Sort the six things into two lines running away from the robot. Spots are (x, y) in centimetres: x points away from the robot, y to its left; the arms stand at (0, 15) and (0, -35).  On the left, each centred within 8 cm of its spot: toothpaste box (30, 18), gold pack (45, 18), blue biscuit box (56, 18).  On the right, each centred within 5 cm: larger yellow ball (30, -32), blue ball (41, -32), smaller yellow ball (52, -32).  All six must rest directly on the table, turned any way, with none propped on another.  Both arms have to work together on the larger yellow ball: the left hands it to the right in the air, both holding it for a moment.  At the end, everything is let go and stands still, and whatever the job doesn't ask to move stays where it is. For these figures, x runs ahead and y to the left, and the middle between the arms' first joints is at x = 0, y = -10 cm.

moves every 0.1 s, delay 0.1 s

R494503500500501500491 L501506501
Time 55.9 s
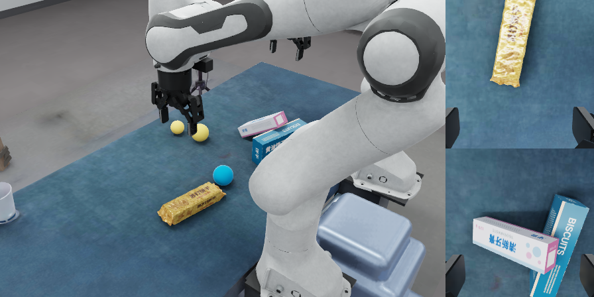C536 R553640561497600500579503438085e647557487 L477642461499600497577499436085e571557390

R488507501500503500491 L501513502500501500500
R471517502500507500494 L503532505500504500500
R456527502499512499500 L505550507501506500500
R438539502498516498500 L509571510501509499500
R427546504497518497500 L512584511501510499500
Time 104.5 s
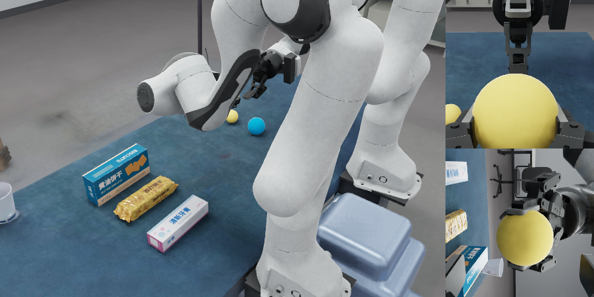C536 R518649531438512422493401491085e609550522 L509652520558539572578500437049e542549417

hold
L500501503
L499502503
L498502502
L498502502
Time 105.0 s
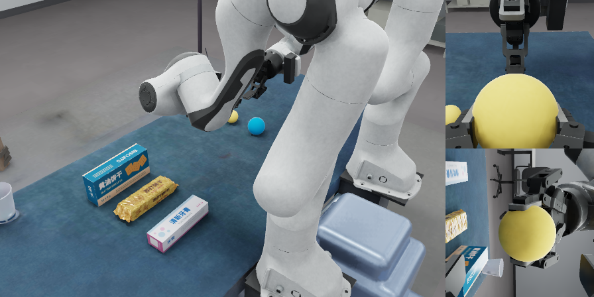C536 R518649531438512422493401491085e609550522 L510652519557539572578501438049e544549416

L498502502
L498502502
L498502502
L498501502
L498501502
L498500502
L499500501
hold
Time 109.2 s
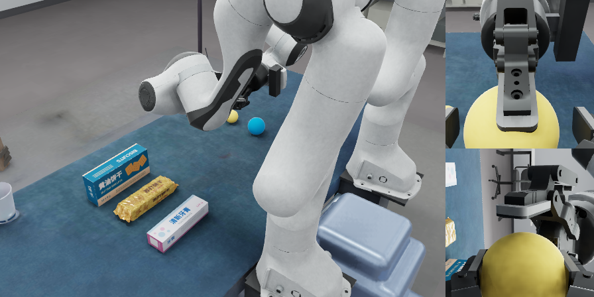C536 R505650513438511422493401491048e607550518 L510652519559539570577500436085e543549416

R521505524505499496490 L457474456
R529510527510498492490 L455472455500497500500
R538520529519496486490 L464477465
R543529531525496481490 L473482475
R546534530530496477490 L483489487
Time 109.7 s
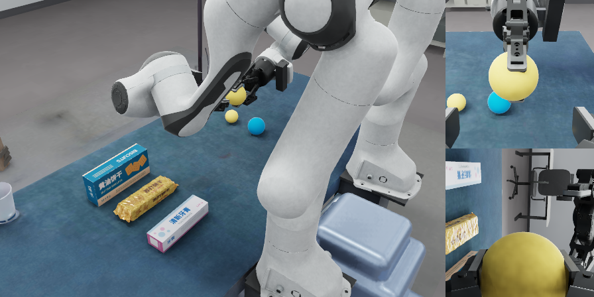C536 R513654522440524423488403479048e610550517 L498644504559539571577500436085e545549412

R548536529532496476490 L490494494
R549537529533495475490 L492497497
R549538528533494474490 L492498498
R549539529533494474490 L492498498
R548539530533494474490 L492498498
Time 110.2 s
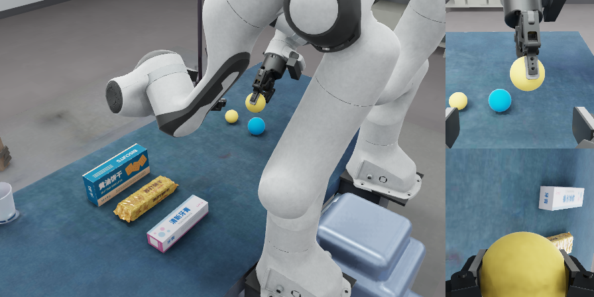C536 R529668533460567437467426442048e618549507 L497643502559539571577499436085e546549412

R548540531532493474490 L492498498
R548541532532493474490 L494498498
R546544532531493474490 L496499499
R544547532529493475490
R536549527525494479490
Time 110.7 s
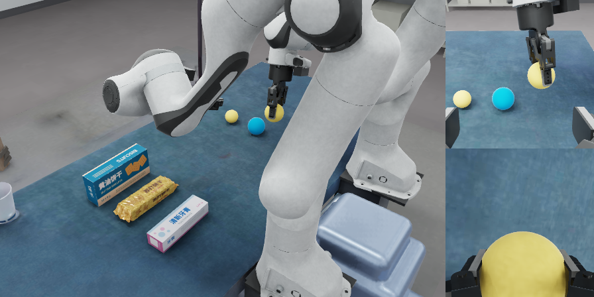C536 R547684543493594467458467415048e618549502 L495642502558539572578500437085e546549412

R528551523520496483490
R517549517513498488490
R508546512508499492490
R500539508504501496490
R496533505
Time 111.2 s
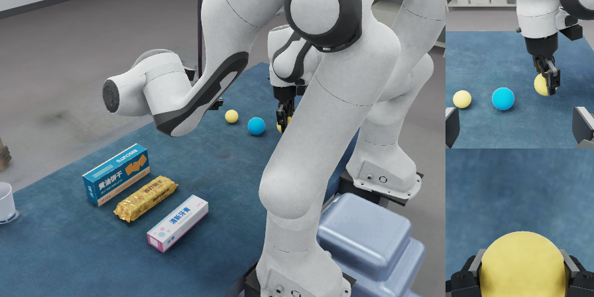C536 R558700549513598488461495408048e610549508 L495642502558539572578499437085e546549412

R493526503
R492520503
R491515503
R490512504
R490508504
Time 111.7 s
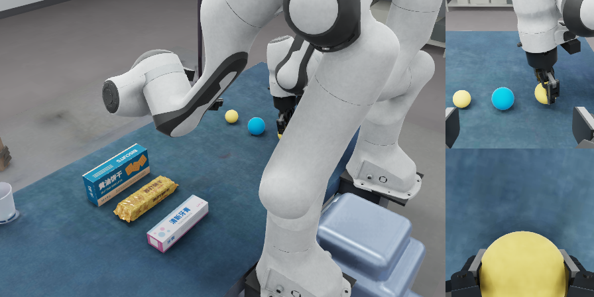C536 R559707549515598489460496408048e604550518 L495642502558539571578499437085e546549412

R490506505
R492504503501501501537
R495504502501501501537
R495503502501501501537
R495503502501501501529
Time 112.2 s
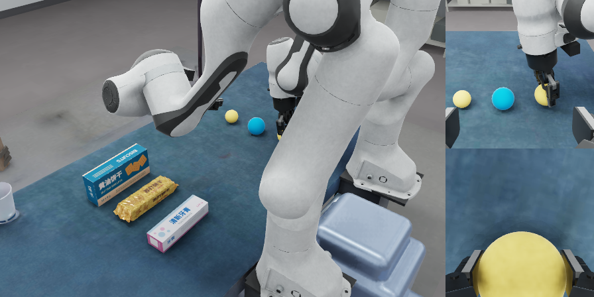C536 R559708549515598489460495408060e603551519 L495642502558539571578499437085e546549412

R495503502501501501520
R495504502501501501512
R495503502
R495503502
R496503502
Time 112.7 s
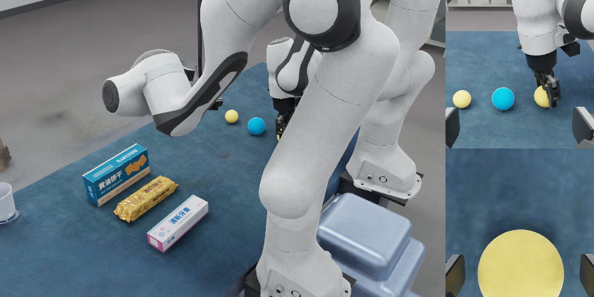C536 R558708549514598489460496408085e602551519 L495642502558539571578499437085e546549412

R497502501
R498501501
R498500501
R498499501
hold
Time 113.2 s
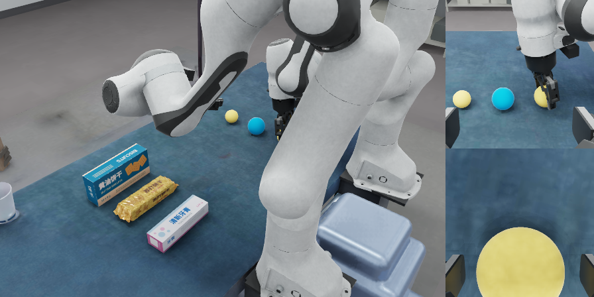C536 R558709549514598489459496409085e602551521 L495642502558539571578499437085e546549412

hold
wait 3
R500492500
R499483501
R498459502501500502500
R497436503504500505500
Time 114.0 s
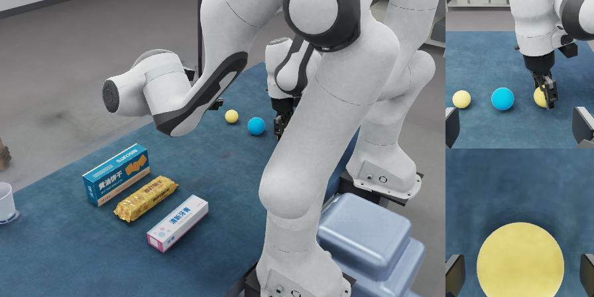C536 R557708550514598489458496409085e604551518 L495642502558539571578499437085e546549412

R499421501508498509500
R503415498511497512500
R508429494511497512500
R513447492509497511500
R514470491505497508500
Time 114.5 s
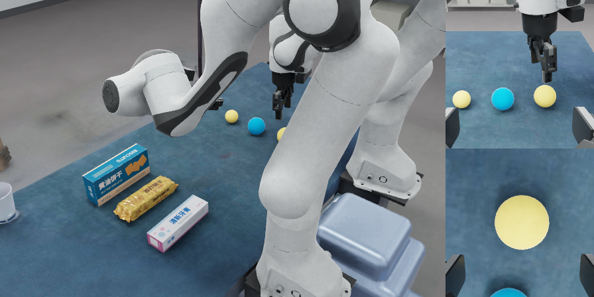C536 R554684552506600497457499409085e620550493 L495642502558539571578499437085e546549412

R512486491502497505500
R509496492500498504500
R506499492498498503500
R504500492498498503500
R503500492498497503500
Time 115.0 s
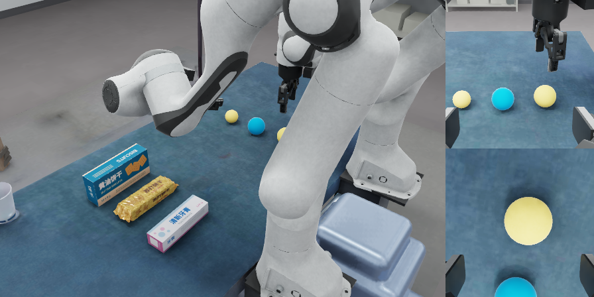C536 R557679551502600502458503409085e630554482 L495642502558539571578499437085e546549412

R502499493498498502500
R502498495
R501498497
hold
hold
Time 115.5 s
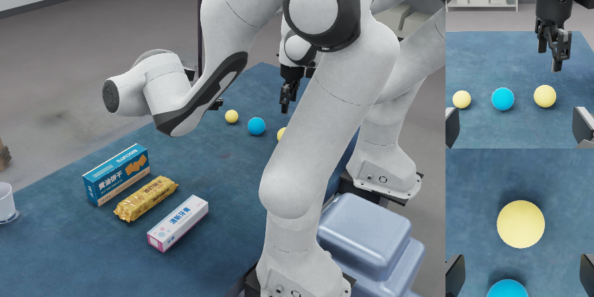C536 R557679550500600500459500409085e632555481 L495642502558539571578499437085e546549412

hold
hold
hold
hold
hold
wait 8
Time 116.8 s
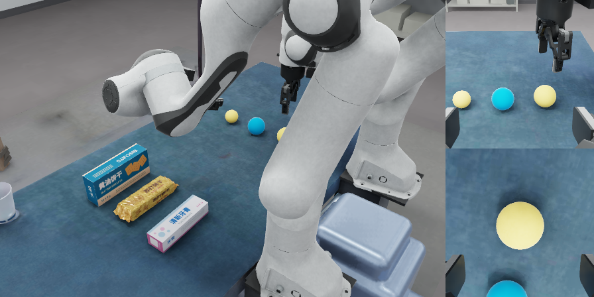C536 R558679549500600500460500409085e632555481 L495642502558539571578499437085e546549412

done
